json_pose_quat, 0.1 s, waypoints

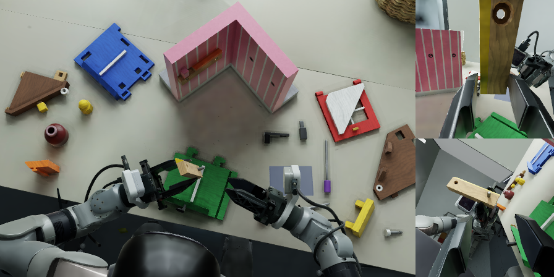R 205 -51 118, 27 95 15, 50 -1 -86, 46. L 215 32 134, 49 -82 28, -86 -51 1, 30. Camera 77 -32 936, 25 5 -97, 20 -98 0
{"right": {"position": [0.205, -0.051, 0.118], "rotation": [0.700, -0.649, -0.077, -0.287], "gripper": 0.046}, "left": {"position": [0.215, 0.032, 0.134], "rotation": [0.399, 0.525, -0.292, 0.693], "gripper": 0.030}}

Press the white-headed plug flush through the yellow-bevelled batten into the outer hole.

{"right": {"position": [0.203, -0.120, 0.111], "rotation": [0.646, -0.679, -0.121, -0.327], "gripper": 0.048}, "left": {"position": [0.238, 0.030, 0.134], "rotation": [0.310, 0.520, -0.362, 0.708], "gripper": 0.000}}
